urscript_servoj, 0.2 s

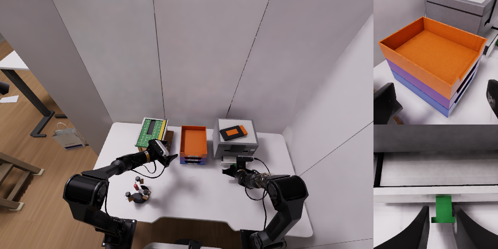R joints 16 106 -32 33 -20 -23, 351 -238 31, 62 3 -78, 5 -100 0, 22. L joints -8 91 -36 65 -42 -39, 350 118 192, 59 -70 -40, -76 -65 0, 89. Camera -99 12 972, 62 4 -79, 8 -100 2
servoj([0.2770, 1.8437, -0.5501, 0.5790, -0.3531, -0.4014]) # right
rq_move(199) # right
servoj([-0.1465, 1.5889, -0.6338, 1.1392, -0.7378, -0.6727]) # left
rq_move(26) # left

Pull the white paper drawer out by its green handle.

servoj([0.3201, 1.7461, -0.4034, 0.6285, -0.3581, -0.3928]) # right
rq_move(213) # right
rq_move(24) # left
